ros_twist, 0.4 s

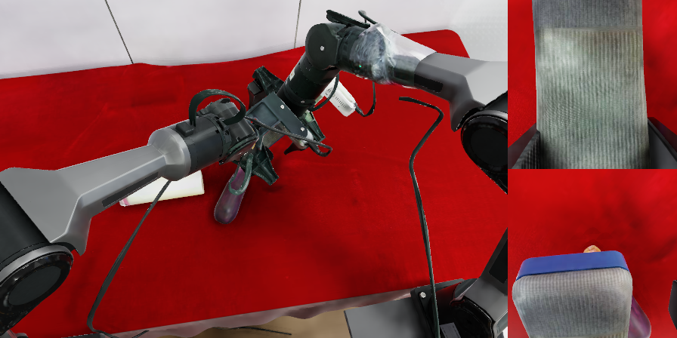R 353 -74 120, 4 33 -94, -83 -51 -22, 98. L 318 -20 120, 38 -15 -91, -80 -54 -24, 51. Camera -4 15 715, 42 -6 -90, -15 -99 0

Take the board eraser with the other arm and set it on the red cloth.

right_twist: {linear: {x: 0.000, y: -0.063, z: 0.047}, angular: {x: 0.00, y: 0.00, z: 0.00}}
right_gripper: {position: 0.100}
left_twist: {linear: {x: 0.000, y: 0.014, z: 0.000}, angular: {x: 0.00, y: 0.00, z: 0.00}}
left_gripper: {position: 0.030}
